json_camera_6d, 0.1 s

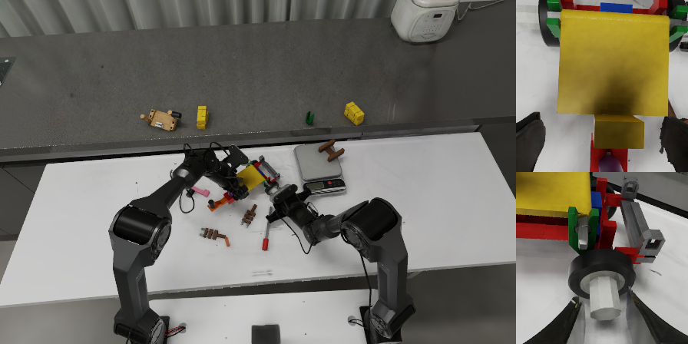R 64 74 1027, -43 -37 83, 81 -57 16, 30. L -69 42 999, 35 31 89, 60 65 -46, 85. Camera 933, -2 -53 -85
{"right": {"position": [0.064, 0.074, 1.027], "rotation": [-0.413, -0.732, -0.541, 0.806, -0.571, 0.158], "gripper": 0.030}, "left": {"position": [-0.069, 0.042, 0.999], "rotation": [0.720, -0.693, -0.043, 0.602, 0.653, -0.460], "gripper": 0.085}}

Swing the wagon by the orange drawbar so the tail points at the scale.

{"right": {"position": [0.069, 0.076, 1.003], "rotation": [-0.418, -0.733, -0.537, 0.804, -0.574, 0.157], "gripper": 0.029}, "left": {"position": [-0.077, 0.036, 0.977], "rotation": [0.720, -0.692, -0.039, 0.601, 0.652, -0.462], "gripper": 0.085}}
